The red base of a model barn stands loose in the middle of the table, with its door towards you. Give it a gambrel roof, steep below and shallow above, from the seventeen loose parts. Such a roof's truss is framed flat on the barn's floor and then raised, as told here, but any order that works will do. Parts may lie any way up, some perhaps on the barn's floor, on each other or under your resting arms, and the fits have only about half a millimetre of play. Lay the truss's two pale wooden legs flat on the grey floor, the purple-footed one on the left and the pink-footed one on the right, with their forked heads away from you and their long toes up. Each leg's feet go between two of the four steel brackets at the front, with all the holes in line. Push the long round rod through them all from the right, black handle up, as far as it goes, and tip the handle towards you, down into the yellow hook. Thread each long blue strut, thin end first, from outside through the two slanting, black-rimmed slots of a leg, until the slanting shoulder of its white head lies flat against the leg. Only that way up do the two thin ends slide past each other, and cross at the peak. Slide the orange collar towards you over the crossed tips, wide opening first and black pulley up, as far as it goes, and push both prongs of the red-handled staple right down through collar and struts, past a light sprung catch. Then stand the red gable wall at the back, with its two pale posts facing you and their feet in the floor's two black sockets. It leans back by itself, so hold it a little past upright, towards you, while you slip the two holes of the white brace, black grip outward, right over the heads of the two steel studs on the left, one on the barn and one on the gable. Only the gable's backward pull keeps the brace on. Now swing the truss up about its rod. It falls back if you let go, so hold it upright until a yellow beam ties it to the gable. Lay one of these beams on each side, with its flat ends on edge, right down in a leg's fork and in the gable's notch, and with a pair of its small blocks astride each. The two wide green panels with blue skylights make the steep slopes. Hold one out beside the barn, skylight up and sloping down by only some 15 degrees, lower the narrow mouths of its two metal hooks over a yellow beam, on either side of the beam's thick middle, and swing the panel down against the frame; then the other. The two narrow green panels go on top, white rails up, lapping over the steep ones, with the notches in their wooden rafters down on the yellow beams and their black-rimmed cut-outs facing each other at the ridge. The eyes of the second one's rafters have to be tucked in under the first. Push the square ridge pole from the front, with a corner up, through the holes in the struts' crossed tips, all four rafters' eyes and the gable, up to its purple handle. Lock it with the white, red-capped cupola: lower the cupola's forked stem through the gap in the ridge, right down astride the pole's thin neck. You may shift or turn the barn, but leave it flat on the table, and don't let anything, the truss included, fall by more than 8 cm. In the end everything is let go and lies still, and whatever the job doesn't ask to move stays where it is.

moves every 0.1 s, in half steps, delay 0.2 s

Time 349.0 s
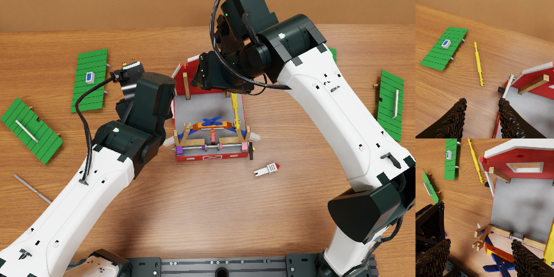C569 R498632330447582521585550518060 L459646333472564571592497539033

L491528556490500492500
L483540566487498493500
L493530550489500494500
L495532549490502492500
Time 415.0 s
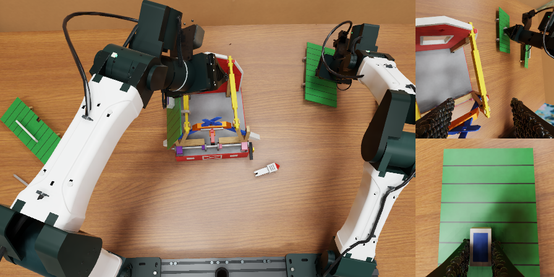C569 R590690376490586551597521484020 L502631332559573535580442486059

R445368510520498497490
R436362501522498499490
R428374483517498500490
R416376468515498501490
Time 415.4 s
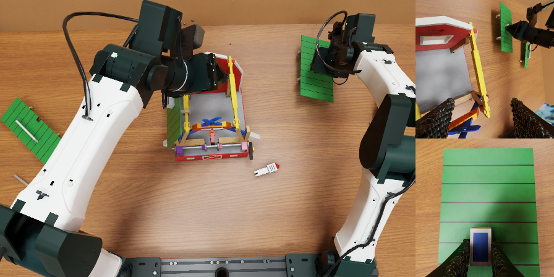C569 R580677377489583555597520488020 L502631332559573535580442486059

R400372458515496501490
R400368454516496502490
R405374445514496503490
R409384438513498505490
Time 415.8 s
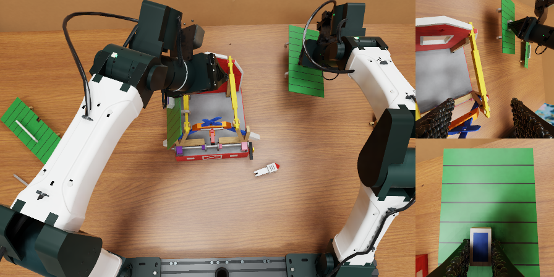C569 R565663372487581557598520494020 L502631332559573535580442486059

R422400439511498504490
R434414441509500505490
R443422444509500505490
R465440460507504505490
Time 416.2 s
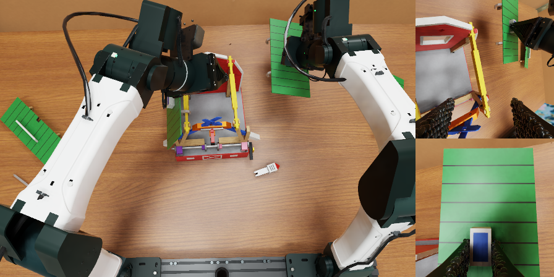C569 R550650363483579559598522500020 L502631332559573535580442486059

R465440456507502505490
R462440446505502504490
R449434433507498505490
R464438451509500505490
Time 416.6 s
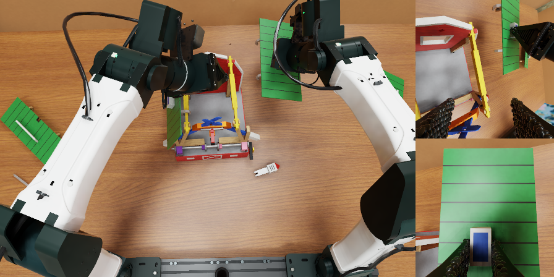C569 R543646357481579559597523501020 L502631332559573535580442486059

R467442448507500505490
R468454440503500503490
R459458430501498504490
R467456444504498506490
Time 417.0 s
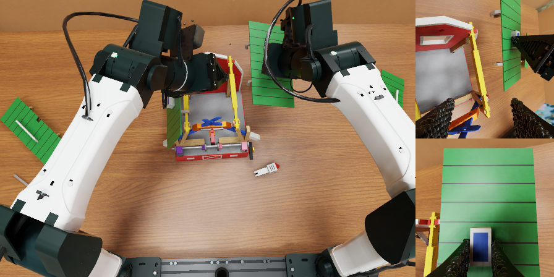C569 R535641349478578559597524504020 L502631332559573535580442486059

R479462452505500504490
R486472455502500501490
R484478454
R487478459
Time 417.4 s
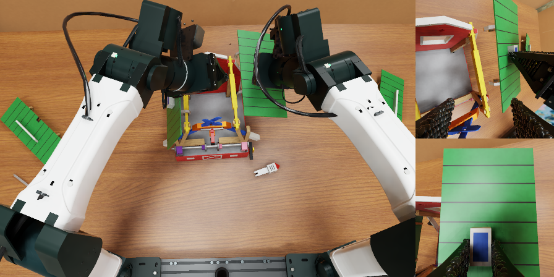C569 R529639342475579557597525507020 L502631332559573535580442486059

R491476465504502501490
R495474471
R500478477504502501490
R501486479
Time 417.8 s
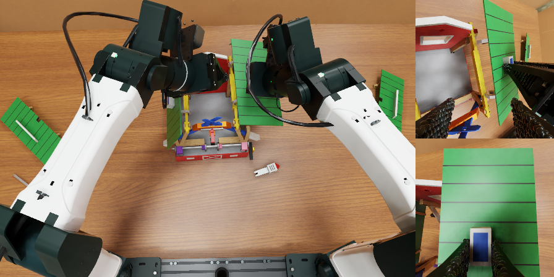C569 R526640338475579556597525508020 L502631332559573535580442486059

R502490482506500502490
R500490483506500502490
R498480487508500503490
R500474487508500503490
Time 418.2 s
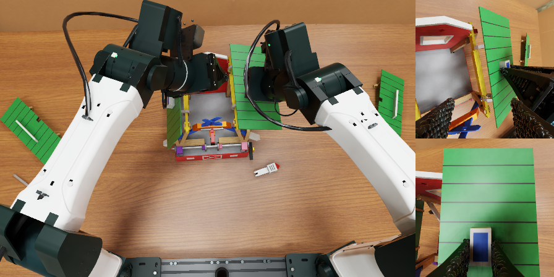C569 R526642337475580554597524508020 L502631332559573535580442486059

R500472489508500503490
R500472489508500503490
R500470489507500505490
R500472489507500505490
R501474492508502503490
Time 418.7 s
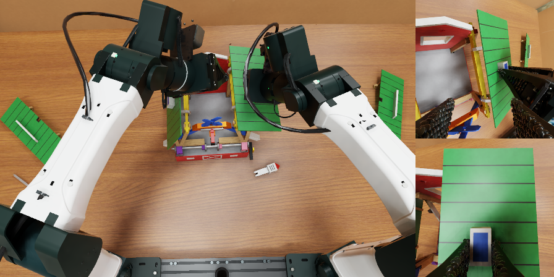C569 R526642336475580554597524508020 L502631332559573535580442486059

R499484496
hold
R504504501
R502504501
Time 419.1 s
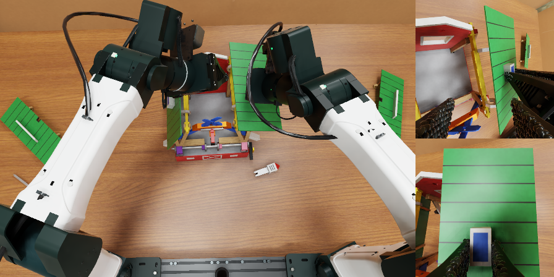C569 R526639335474578557596526509020 L502631332559573535580442486059

hold
hold
hold
hold
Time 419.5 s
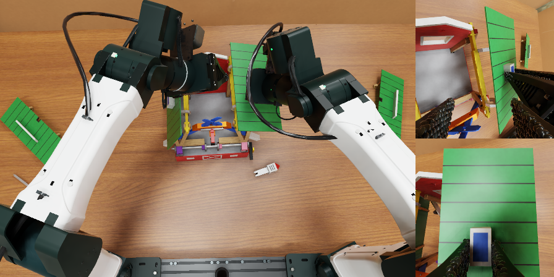C569 R526639335475578557596525508020 L502631332559573535580442486059

R500504500
R499506497497498501490
R503508499
R504508499
R504508499
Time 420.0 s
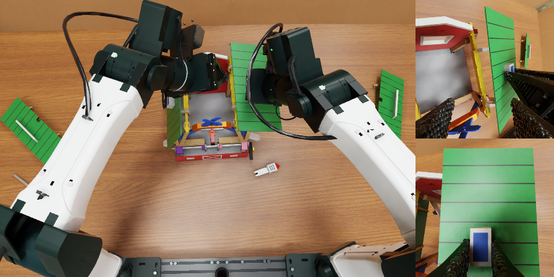C569 R526639335475578557596525508020 L502631332559573535580442486059

R502506501
R502504501
R502504501
hold
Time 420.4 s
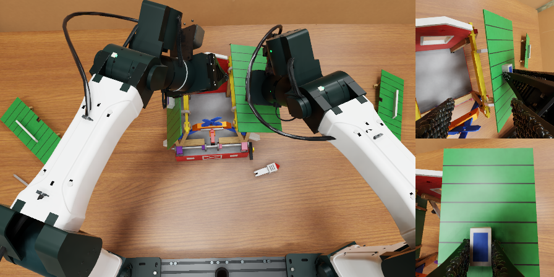C569 R526641335475578557596525508020 L502631332559573535580442486059

hold
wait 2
R500502500
hold
R502504501
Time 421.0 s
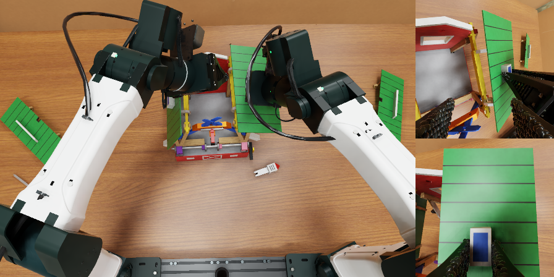C569 R526641335474578557596525508020 L502631332559573535580442486059

R504504501
R504504501
R502502501
R502502501
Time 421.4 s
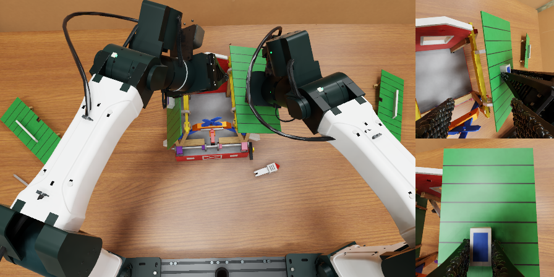C569 R526642335474578556596526508020 L502631332559573535580442486059

hold
R502502501
R502502501
hold
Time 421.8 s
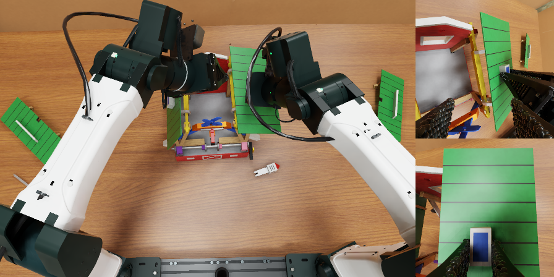C569 R526642335474579556596526509020 L502631332559573535580442486059

R502504501502502501490
hold
hold
R502498501
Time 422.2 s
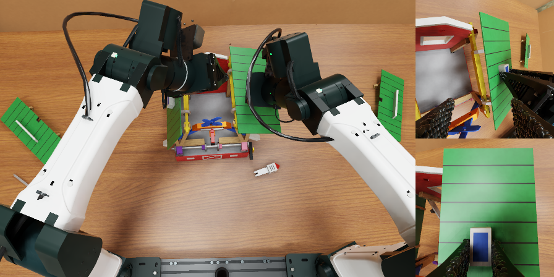C569 R526643335474578556596526509020 L502631332559573535580442486059

hold
R502498501503502499490
R502500501
R501502503
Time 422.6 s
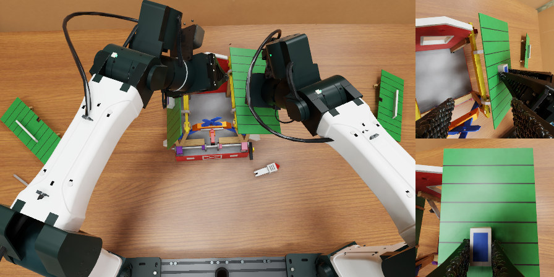C569 R526643335474578557596526509020 L502631332559573535580442486059

R501504504
R500504506
R500506506502500501490
R500506511
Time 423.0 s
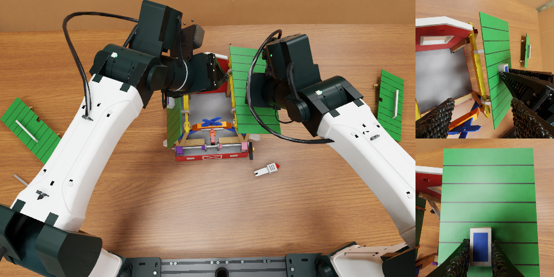C569 R526643335473578557596526509020 L502631332559573535580442486059

R501508509
R500508506
R500508506
R500508506
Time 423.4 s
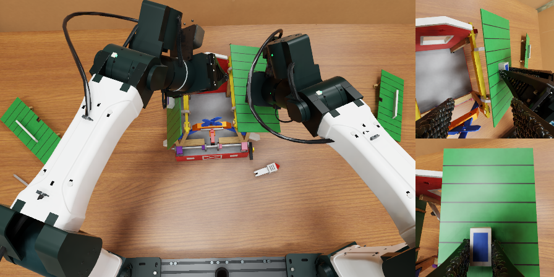C569 R526643336473577559596527509020 L502631332559573535580442486059

R498508506
R498508506
R499508504
R499508504
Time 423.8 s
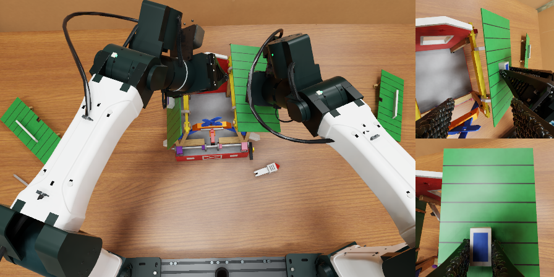C569 R526643336473576559596527509020 L502631332559573535580442486059

R499508504
R499506504
hold
hold
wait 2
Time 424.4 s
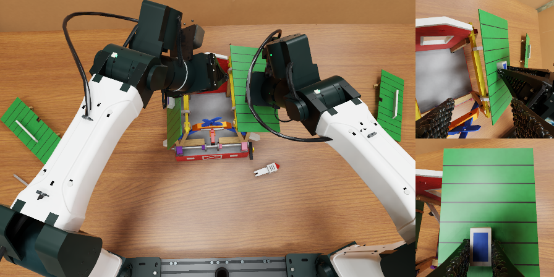C569 R526644337474577558596526509020 L502631332559573535580442486059

hold
R499496502
R500496500
R500496500
R500496500
R500496500
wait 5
R500498500500502500490
R498498499
R496500499498500499490
R495502496
R496504499
